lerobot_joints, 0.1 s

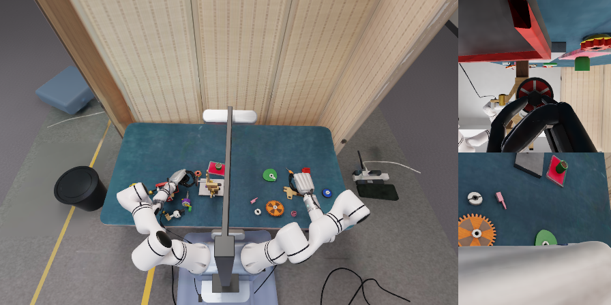R joints 31 -61 -19 -108 -71 95 -11, 364 -328 212, 33 62 -71, 89 5 46, 0, tips -19 101 109, -41 103 141, -35 73 84, -48 74 69, -61 80 56. L joints -59 -88 25 -73 55 67 -42, 436 180 89, -3 -97 -26, 100 -3 0, 19, tips 26 93 112, 52 114 136, 44 73 82, 57 75 69, 70 80 55. Camera -156 -2 1303, 54 -1 -84, -1 -100 1
{"right_j1.pos": 31.3, "right_j2.pos": -61.3, "right_j3.pos": -18.6, "right_j4.pos": -107.8, "right_j5.pos": -71.2, "right_j6.pos": 94.5, "right_j7.pos": -10.6, "right_grip.pos": 0, "right_thumb_x.pos": -19.5, "right_thumb_y.pos": 101.2, "right_thumb_z.pos": 109.2, "right_index_x.pos": -41.3, "right_index_y.pos": 103.4, "right_index_z.pos": 140.7, "right_middle_x.pos": -34.9, "right_middle_y.pos": 73.5, "right_middle_z.pos": 83.9, "right_ring_x.pos": -47.6, "right_ring_y.pos": 74.4, "right_ring_z.pos": 69.1, "right_little_x.pos": -61.5, "right_little_y.pos": 80.5, "right_little_z.pos": 55.8, "left_j1.pos": -58.7, "left_j2.pos": -88.0, "left_j3.pos": 24.8, "left_j4.pos": -73.4, "left_j5.pos": 54.5, "left_j6.pos": 66.6, "left_j7.pos": -41.8, "left_grip.pos": 18, "left_thumb_x.pos": 25.6, "left_thumb_y.pos": 93.0, "left_thumb_z.pos": 111.8, "left_index_x.pos": 52.2, "left_index_y.pos": 114.1, "left_index_z.pos": 135.7, "left_middle_x.pos": 44.4, "left_middle_y.pos": 73.2, "left_middle_z.pos": 82.3, "left_ring_x.pos": 57.3, "left_ring_y.pos": 75.1, "left_ring_z.pos": 68.5, "left_little_x.pos": 69.9, "left_little_y.pos": 80.4, "left_little_z.pos": 54.5}

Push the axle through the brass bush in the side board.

{"right_j1.pos": 31.3, "right_j2.pos": -61.3, "right_j3.pos": -18.6, "right_j4.pos": -107.8, "right_j5.pos": -71.2, "right_j6.pos": 94.5, "right_j7.pos": -10.6, "right_grip.pos": 0, "right_thumb_x.pos": -19.6, "right_thumb_y.pos": 101.1, "right_thumb_z.pos": 109.5, "right_index_x.pos": -41.2, "right_index_y.pos": 102.9, "right_index_z.pos": 140.4, "right_middle_x.pos": -34.9, "right_middle_y.pos": 73.5, "right_middle_z.pos": 83.9, "right_ring_x.pos": -47.6, "right_ring_y.pos": 74.4, "right_ring_z.pos": 69.1, "right_little_x.pos": -61.5, "right_little_y.pos": 80.5, "right_little_z.pos": 55.8, "left_j1.pos": -59.6, "left_j2.pos": -88.3, "left_j3.pos": 24.3, "left_j4.pos": -74.5, "left_j5.pos": 53.4, "left_j6.pos": 66.5, "left_j7.pos": -40.6, "left_grip.pos": 0, "left_thumb_x.pos": 25.7, "left_thumb_y.pos": 93.0, "left_thumb_z.pos": 112.0, "left_index_x.pos": 52.2, "left_index_y.pos": 114.0, "left_index_z.pos": 135.6, "left_middle_x.pos": 44.4, "left_middle_y.pos": 73.2, "left_middle_z.pos": 82.3, "left_ring_x.pos": 57.3, "left_ring_y.pos": 75.1, "left_ring_z.pos": 68.5, "left_little_x.pos": 69.9, "left_little_y.pos": 80.4, "left_little_z.pos": 54.5}
